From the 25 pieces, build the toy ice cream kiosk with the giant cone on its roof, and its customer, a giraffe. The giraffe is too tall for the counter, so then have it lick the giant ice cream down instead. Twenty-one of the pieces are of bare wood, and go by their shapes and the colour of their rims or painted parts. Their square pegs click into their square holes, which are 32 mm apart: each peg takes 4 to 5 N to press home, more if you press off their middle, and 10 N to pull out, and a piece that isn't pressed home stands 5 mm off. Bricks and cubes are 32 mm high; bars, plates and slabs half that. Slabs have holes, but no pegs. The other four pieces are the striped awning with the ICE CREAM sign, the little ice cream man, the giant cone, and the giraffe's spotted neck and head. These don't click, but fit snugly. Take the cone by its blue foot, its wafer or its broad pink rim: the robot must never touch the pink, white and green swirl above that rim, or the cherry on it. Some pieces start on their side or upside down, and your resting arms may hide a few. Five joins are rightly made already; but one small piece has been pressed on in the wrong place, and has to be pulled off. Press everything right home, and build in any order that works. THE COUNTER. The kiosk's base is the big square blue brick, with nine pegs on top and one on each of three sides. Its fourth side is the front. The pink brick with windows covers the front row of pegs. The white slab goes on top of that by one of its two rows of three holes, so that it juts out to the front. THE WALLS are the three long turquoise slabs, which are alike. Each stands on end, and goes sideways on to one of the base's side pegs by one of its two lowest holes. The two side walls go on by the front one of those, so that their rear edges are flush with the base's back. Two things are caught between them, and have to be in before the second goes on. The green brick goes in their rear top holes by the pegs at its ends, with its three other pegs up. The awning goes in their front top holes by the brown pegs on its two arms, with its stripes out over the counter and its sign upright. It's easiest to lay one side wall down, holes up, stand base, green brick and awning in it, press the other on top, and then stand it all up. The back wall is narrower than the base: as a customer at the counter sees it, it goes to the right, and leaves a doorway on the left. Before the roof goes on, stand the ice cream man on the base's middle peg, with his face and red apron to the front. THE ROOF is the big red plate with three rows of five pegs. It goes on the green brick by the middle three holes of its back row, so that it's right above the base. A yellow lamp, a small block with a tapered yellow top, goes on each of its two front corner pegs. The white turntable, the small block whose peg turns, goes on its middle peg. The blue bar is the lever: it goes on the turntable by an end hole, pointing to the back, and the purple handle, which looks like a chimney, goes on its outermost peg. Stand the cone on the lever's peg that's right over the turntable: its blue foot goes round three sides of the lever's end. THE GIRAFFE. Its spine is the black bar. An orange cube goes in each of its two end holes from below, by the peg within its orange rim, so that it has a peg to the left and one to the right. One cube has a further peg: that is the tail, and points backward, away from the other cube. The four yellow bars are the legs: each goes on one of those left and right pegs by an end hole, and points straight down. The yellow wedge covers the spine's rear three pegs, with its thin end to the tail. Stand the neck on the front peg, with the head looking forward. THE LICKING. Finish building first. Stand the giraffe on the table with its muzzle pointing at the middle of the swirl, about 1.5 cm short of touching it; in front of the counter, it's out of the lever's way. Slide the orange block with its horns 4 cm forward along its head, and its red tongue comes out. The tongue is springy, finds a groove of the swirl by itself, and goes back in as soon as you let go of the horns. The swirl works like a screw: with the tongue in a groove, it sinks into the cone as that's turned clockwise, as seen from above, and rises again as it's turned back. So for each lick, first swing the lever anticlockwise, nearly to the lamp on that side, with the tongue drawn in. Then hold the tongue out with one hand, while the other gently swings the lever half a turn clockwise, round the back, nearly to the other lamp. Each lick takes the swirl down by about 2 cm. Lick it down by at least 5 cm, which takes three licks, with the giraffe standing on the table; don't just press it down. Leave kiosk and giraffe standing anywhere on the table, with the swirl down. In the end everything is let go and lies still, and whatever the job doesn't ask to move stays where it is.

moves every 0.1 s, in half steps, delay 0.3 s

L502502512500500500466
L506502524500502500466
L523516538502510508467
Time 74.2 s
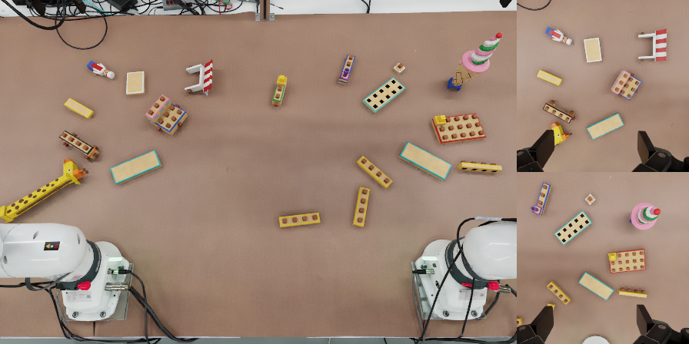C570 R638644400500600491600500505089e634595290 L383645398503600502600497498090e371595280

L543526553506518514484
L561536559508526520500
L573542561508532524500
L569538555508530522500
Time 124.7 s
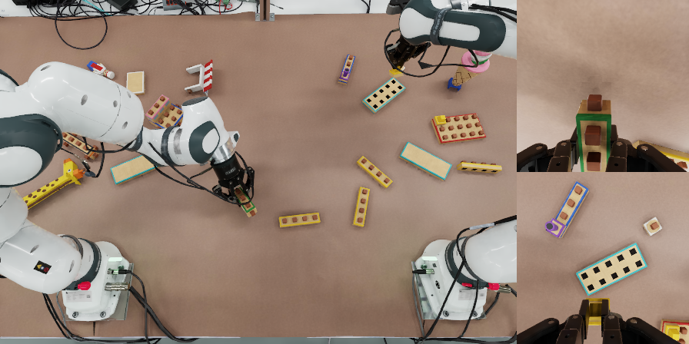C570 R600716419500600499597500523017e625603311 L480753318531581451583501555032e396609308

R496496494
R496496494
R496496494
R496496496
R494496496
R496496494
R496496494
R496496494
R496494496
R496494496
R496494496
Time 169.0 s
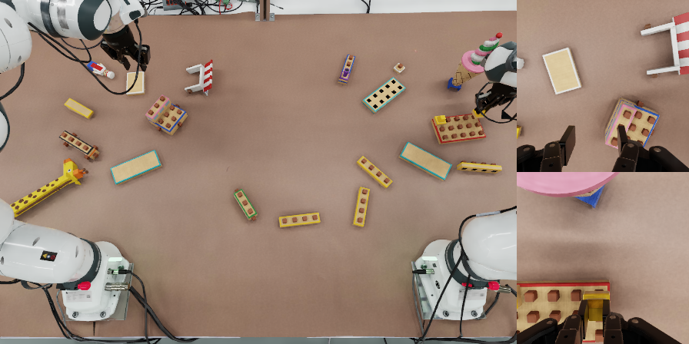C570 R681749399501600495599500515019e644607318 L395715416500600499599500483050e376603306

R502508506
R502506506
R500504506
R500504506
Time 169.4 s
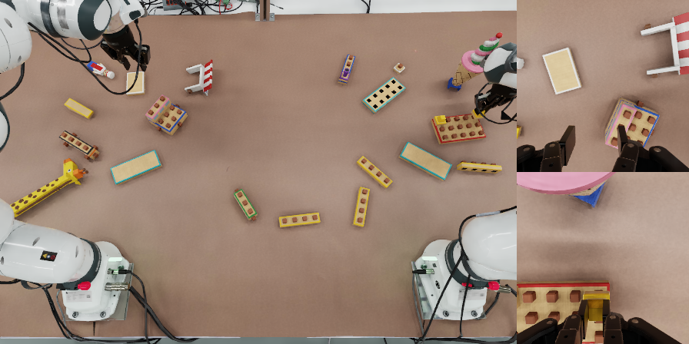C570 R681750399501600495599500515019e644608319 L395715416500600499599500483050e376603306

R500502506
R500502506
R500502506
R500502506
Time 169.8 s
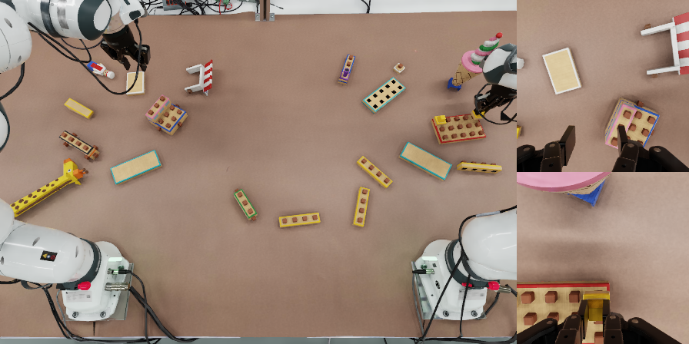C570 R681751399501600495599499515019e644608319 L395715416500600499599500483050e376603306

R500502506
R500502506
R500502504
R498502502
R498504502
R498504502
R498506502
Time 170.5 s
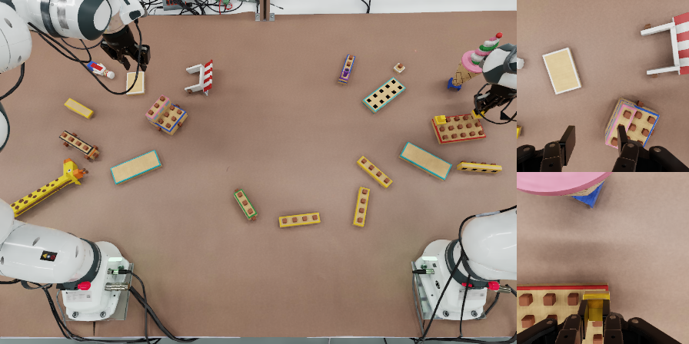C570 R681751399502600494599499515019e644608320 L395715416500600499599500483050e376603306

R498508502
R498510500
R498512500
R498512500
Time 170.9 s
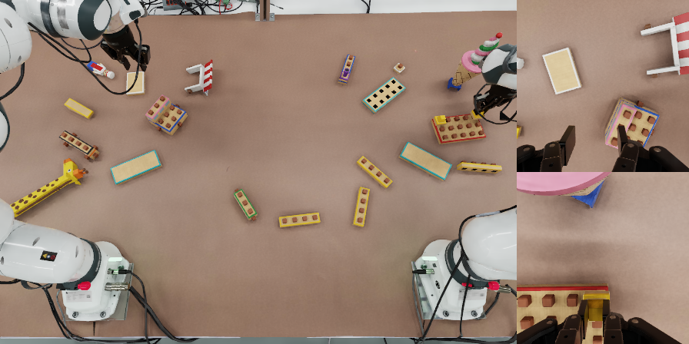C570 R681752400502600494599499515019e644609320 L395715416500600499599500483050e376603306

R498512500
R498510500
R498510500
R498510500
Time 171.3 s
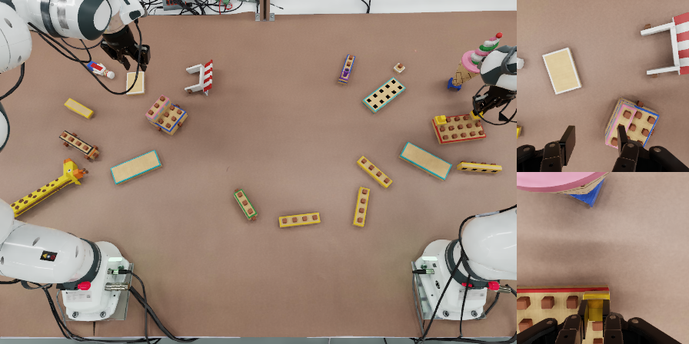C570 R681753400502600494599499515019e644609321 L395715416500600499599500483050e376603306

R498510500
R498508500
R498508500
R498508500
R498508500
R498512500
R498516500
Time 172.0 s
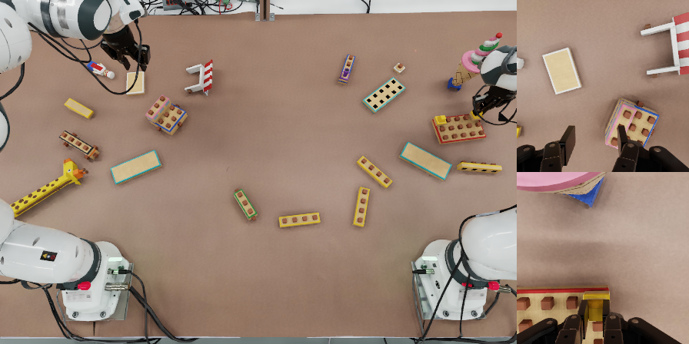C570 R681753400501600495599500514019e644609321 L395715416500600499599500483050e376603306

R498520500
R498524500
R498528500
R498532500
R498532500
R498532500
R498532500
R498532500
R498532500
R498532500
R498532500
R498532500
R498522500
R498512500
R500504500
R500494500500500500490
R500494500500500500520
R500496500500500500520
R500496500500500500520
R500494500500500500513
R498492500
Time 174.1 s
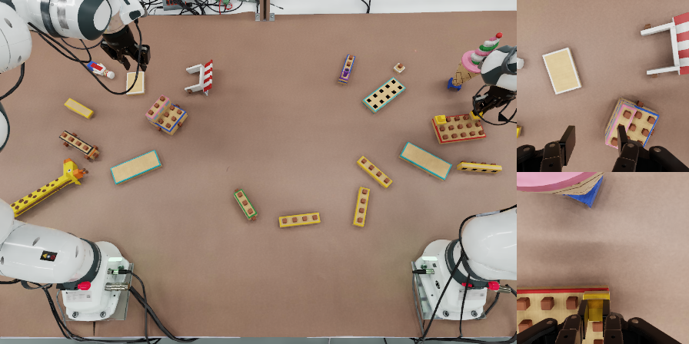C570 R681753400501600495599500514026e644609321 L395715416500600499599500483050e376603306

R498490502
R498488502
R498488502
R498488502
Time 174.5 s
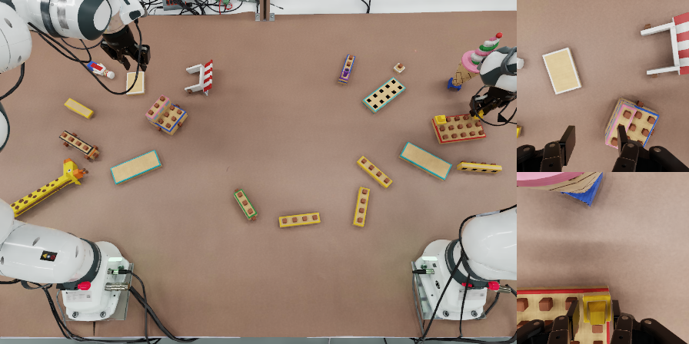C570 R682754400501600495599500514039e644610321 L395715416500600499599500483050e376603306

R498488502
R498488500
R498486498
R496484496
R496474496
R496466494
R494450494
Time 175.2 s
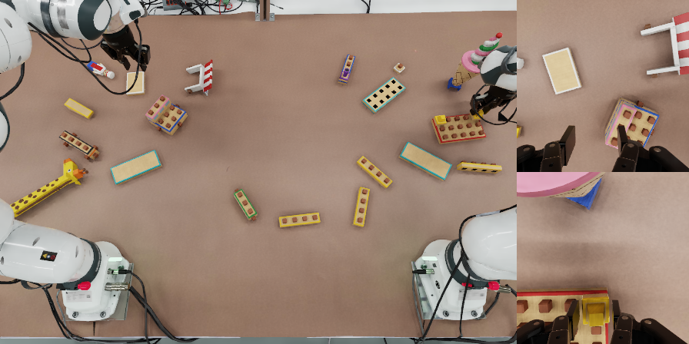C570 R682753400501600495599499514039e644610321 L395715416500600499599500483050e376603306

R494434490
R494442488
R496454484
R498472482
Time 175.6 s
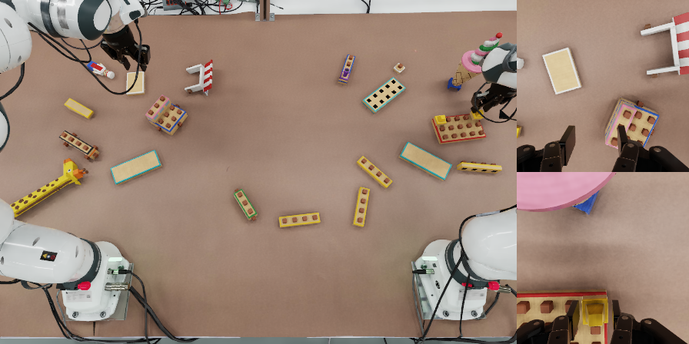C570 R682750402501600496599500514039e644609320 L395715416500600499599500483050e376603306

R498484480
R500490480
R500490480
R500490480
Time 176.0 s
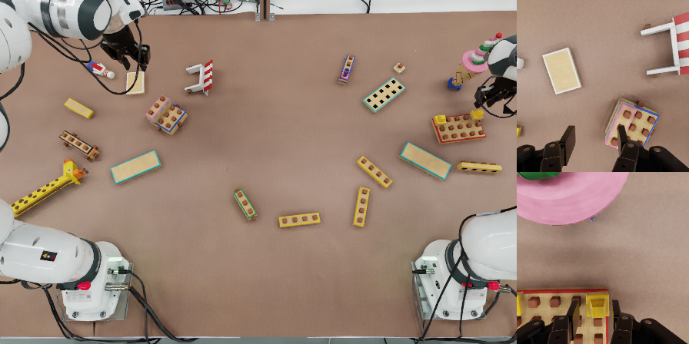C570 R681746403500600497599500514039e644607318 L395715416500600499599500483050e376603306

R500490480
R500490480
R500490482
R498488486
R496490490
R496494494
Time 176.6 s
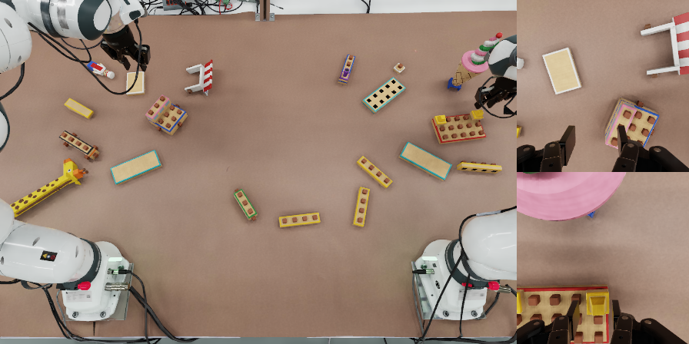C570 R682746401500600495599501514039e644607317 L395715416500600499599500483050e376603306

R498498496
hold
hold
hold
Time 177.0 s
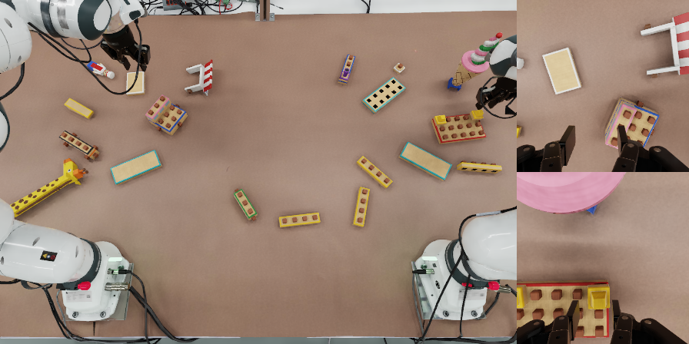C570 R681745400500600495599500514039e643606316 L395715416500600499599500483050e376603306

hold
hold
hold
hold
hold
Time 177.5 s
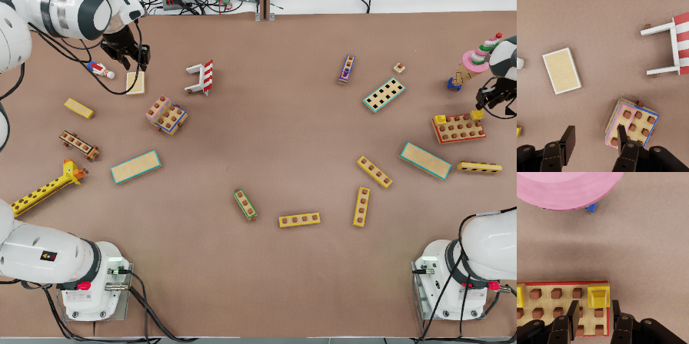C570 R681745400501600495599500514039e643606316 L395715416500600499599500483050e376603306

R502492502
R502486502
R500474502
R500464502
R500450504500504500461
R502440506500510500461
R504434510500518500462
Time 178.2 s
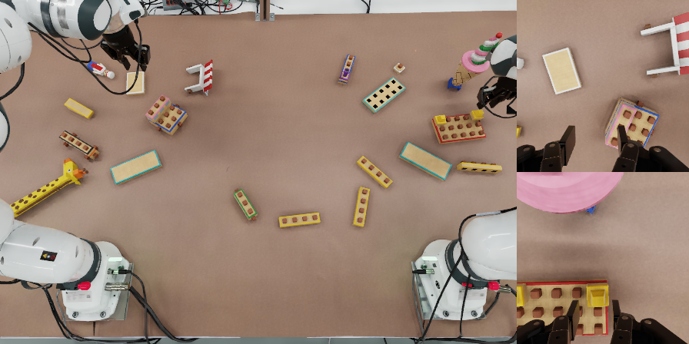C570 R681742400501600495599499514039e643605315 L395715416500600499599500483050e376603306

R504432514502522500479
R508430518502530500494
R508428522502534500500
R510436524502540500500
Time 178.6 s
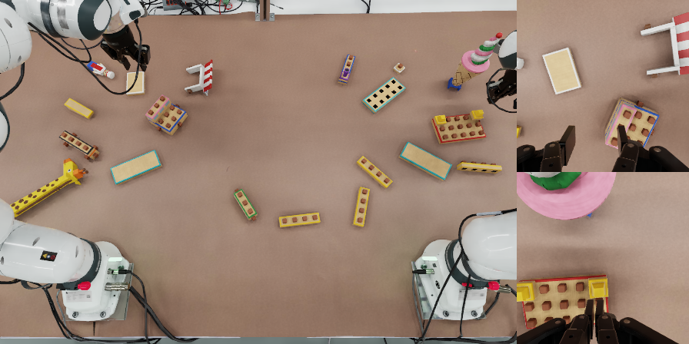C570 R682733401501600496600499506001e642603310 L395715416500600499599500483050e376603306

R510444526502544500500
R508470520502548500500
R506492514502550500500
R502526502502550500500
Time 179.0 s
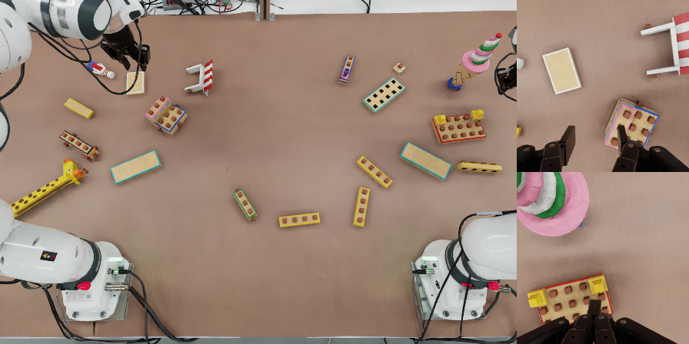C570 R683723403501600498599499486001e642601306 L395715416500600499599500483050e376603306

R498550496502550500500
R496576490504546500500
R494588492504542500500
R496584496504534502500
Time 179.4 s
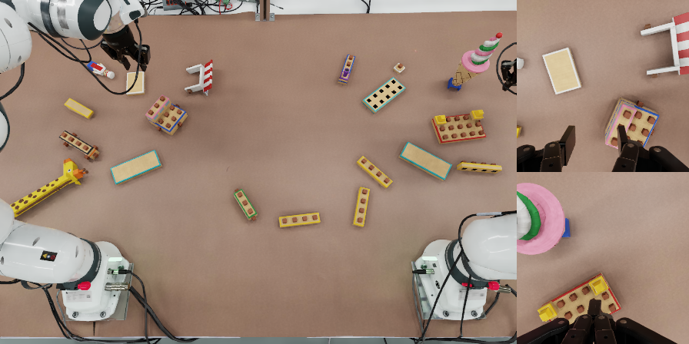C570 R683723402501600498592499460001e641601306 L395715416500600499599500483050e376603306

R496576502504524502539
R498564510504516504539
R498554512504510502538
R500546514504508502524
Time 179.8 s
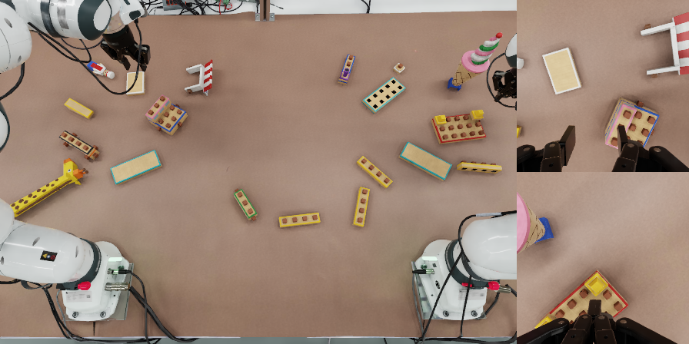C570 R682733398501600498583498444001e642601308 L395715416500600499599500483050e376603306

R500536516504506502512
R498532516504504504461
R498530516502504504462
R498532516502502502461
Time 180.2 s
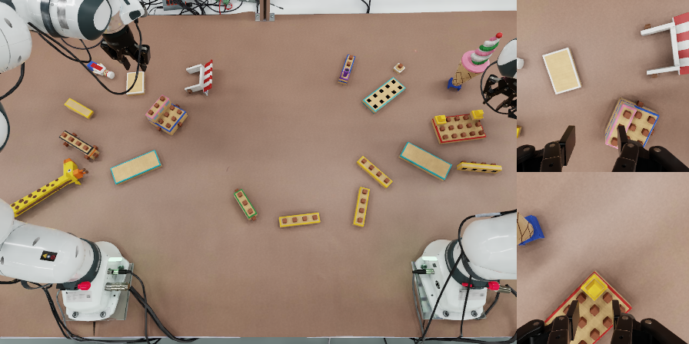C570 R682739398501600499581498441039e642603310 L395715416500600499599500483050e376603306

R498534516504502502474
R498534516504502502490
R498534514
R498528514
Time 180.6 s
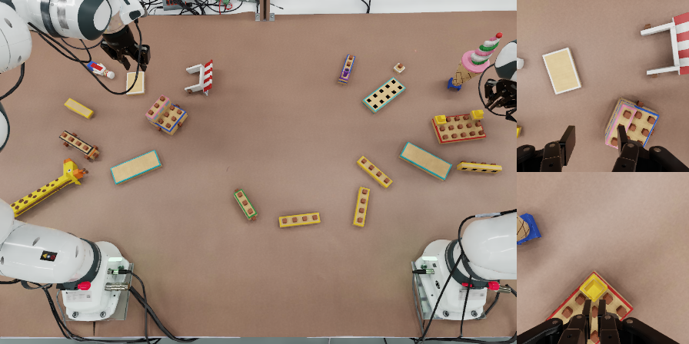C570 R682741397501600499580498440000e642603312 L395715416500600499599500483050e376603306

R498522516
R498518518
R498516518
R500514516
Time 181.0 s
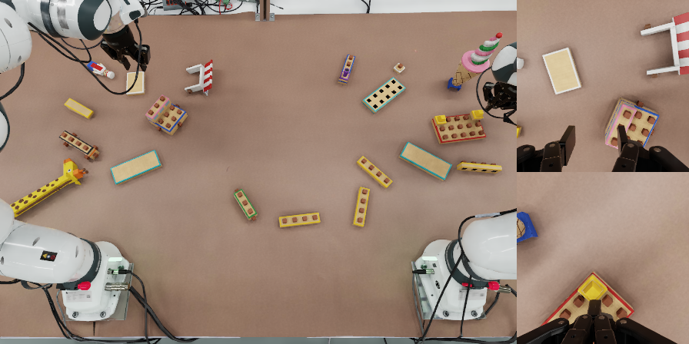C570 R682743397501600499580498440001e642604313 L395715416500600499599500483050e376603306

R500512514
R500510514
R500510514
R500510514
